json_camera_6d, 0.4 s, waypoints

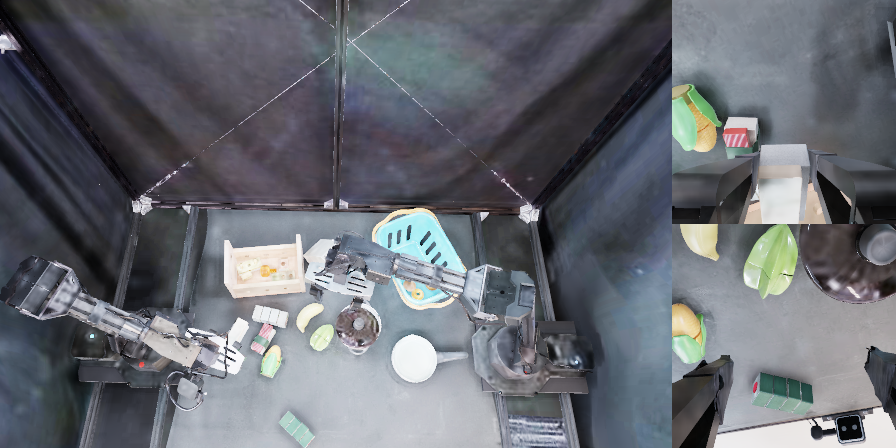R -2 188 1071, -8 61 79, 96 26 -11, 62. L -263 300 1136, 12 21 97, -90 -40 19, 33. Camera 1248, 2 -43 -90
{"right": {"position": [-0.002, 0.188, 1.071], "rotation": [0.274, -0.750, 0.602, 0.959, 0.263, -0.109], "gripper": 0.062}, "left": {"position": [-0.263, 0.300, 1.136], "rotation": [-0.429, 0.892, -0.141, -0.896, -0.400, 0.193], "gripper": 0.033}}

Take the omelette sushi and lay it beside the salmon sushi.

{"right": {"position": [-0.002, 0.188, 1.071], "rotation": [0.274, -0.750, 0.602, 0.959, 0.263, -0.109], "gripper": 0.063}, "left": {"position": [-0.281, 0.325, 1.196], "rotation": [-0.466, 0.876, -0.129, -0.878, -0.439, 0.188], "gripper": 0.000}}
